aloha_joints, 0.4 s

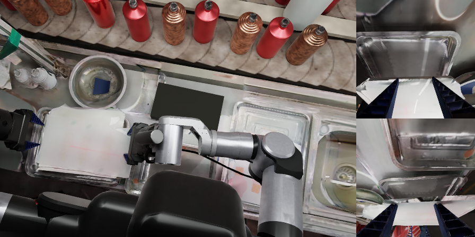R joints -69 -18 71 -104 -58 63 94, 218 190 90, -4 46 -88, -100 -7 0, 65. L joints -12 114 -57 -96 143 45 31, 192 487 93, 2 -22 -97, 100 8 0, 65. Camera 142 1 1076, 20 4 -98, 20 -98 0
[-0.216, 1.994, -0.997, -1.667, 2.504, 0.780, 0.535, 0.63, -1.210, -0.312, 1.245, -1.817, -1.011, 1.107, 1.637, 0.63]

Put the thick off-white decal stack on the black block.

[-0.283, 1.930, -0.877, -1.800, 2.273, 0.795, 0.218, 0.63, -1.177, -0.484, 1.202, -1.905, -1.080, 1.057, 1.549, 0.63]
